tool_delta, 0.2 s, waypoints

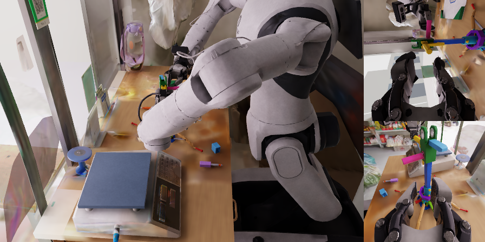R -41 609 1120, -25 9 -96, -97 0 25, 26. L -57 558 928, 6 17 98, 4 98 -17, 31. Camera 825, 0 58 82, 100 0 0

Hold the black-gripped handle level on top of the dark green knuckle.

R500500500500500500501 L498500494500499499501
